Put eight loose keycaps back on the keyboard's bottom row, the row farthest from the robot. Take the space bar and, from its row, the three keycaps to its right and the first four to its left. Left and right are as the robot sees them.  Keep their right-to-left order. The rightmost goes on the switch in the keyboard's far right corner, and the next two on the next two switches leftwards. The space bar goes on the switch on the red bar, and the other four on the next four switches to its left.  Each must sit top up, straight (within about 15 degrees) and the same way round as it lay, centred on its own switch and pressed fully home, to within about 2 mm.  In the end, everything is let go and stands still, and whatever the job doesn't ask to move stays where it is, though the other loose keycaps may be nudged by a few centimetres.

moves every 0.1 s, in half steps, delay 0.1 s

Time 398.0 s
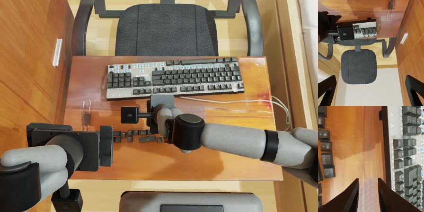C570 R492695314467586538500460592024e582629267 L464626285500582558400497504089e421622200

R499544475
R499534487
R501524490
R502520487
R503514493
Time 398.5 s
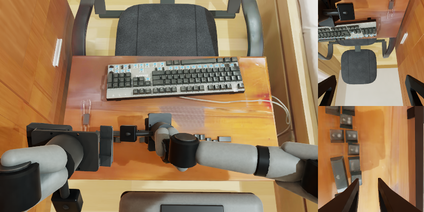C570 R490703306467586538500460592024e581636263 L464626285500582558400497504089e421622200

R503512498
R504508500
R504504502
R503502505
R503500505
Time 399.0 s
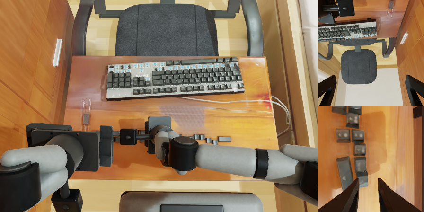C570 R490705305467586538500460592024e581637262 L464626285500582558400497504089e421622200

R503502505
R503502505
R503502505
R503502505
R503500505
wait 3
R502504499
R502508496500498500500
R502512496
